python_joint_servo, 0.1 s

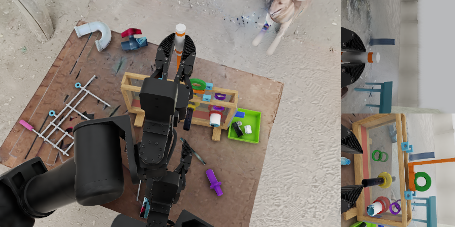R joints -17 -22 79 -112 -36 6 -70, 359 85 134, 91 20 -35, 19 -98 -7, 55. L joints -12 23 -37 -143 32 41 69, 483 120 382, 98 19 -3, 19 -98 0, 18. Camera 151 5 845, 37 15 -92, 37 -93 0
right.servo_j([-0.295, -0.377, 1.378, -1.963, -0.631, 0.104, -1.224])
right.gripper.move(0.055)
left.servo_j([-0.204, 0.407, -0.645, -2.495, 0.551, 0.714, 1.211])
left.gripper.move(0.018)

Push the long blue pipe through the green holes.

right.servo_j([-0.281, -0.363, 1.340, -2.034, -0.792, 0.223, -1.281])
right.gripper.move(0.054)
left.gripper.move(0.000)
